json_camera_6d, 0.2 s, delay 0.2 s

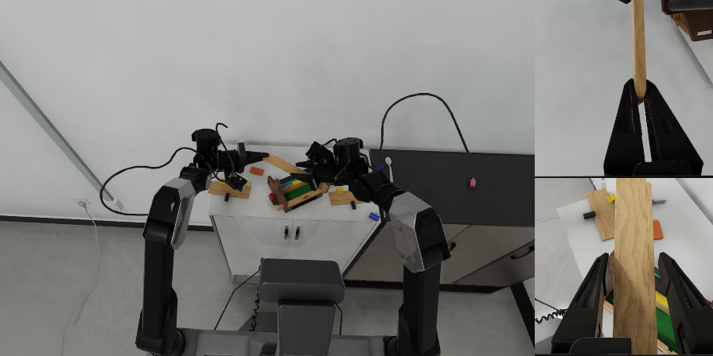R 87 -24 892, -80 -10 59, 46 -73 50, 41. L -8 -66 911, 97 -11 23, -15 49 86, 7. Camera 927, 0 -56 -83
{"right": {"position": [0.087, -0.024, 0.892], "rotation": [-0.379, -0.674, -0.634, 0.461, -0.732, 0.502], "gripper": 0.041}, "left": {"position": [-0.008, -0.066, 0.911], "rotation": [0.208, 0.867, -0.453, -0.149, 0.486, 0.861], "gripper": 0.007}}

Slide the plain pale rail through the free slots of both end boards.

{"right": {"position": [0.097, -0.023, 0.883], "rotation": [-0.378, -0.674, -0.635, 0.463, -0.732, 0.501], "gripper": 0.042}, "left": {"position": [-0.008, -0.066, 0.911], "rotation": [0.208, 0.867, -0.453, -0.149, 0.485, 0.861], "gripper": 0.000}}
